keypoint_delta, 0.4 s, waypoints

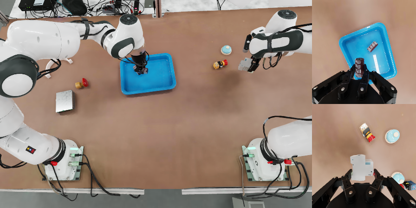R 489 923 610, 0 100 0, 34 0 94, 77. L -126 890 582, 3 100 -1, 24 0 97, 32. Camera 1029, -5 92 38, 100 6 0

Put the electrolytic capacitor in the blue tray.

R500500500514500538486500462 L537561520484500473502501534
